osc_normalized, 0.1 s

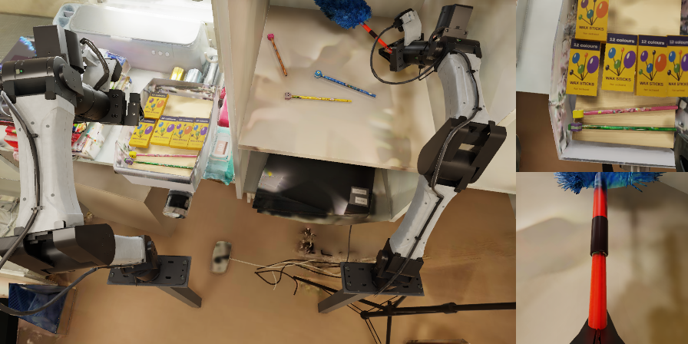R 565 -311 272, 70 48 -52, 58 -81 3, 0. L 274 348 307, 50 -2 -87, -2 -100 1, 98. Camera -161 29 825, 50 0 -87, 3 -100 2

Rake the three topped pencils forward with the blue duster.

[0.007, 0.010, -0.013, -0.014, 0.011, 0.001, 1.00, -0.004, 0.012, 0.011, 0.002, -0.010, 0.005, -1.00]
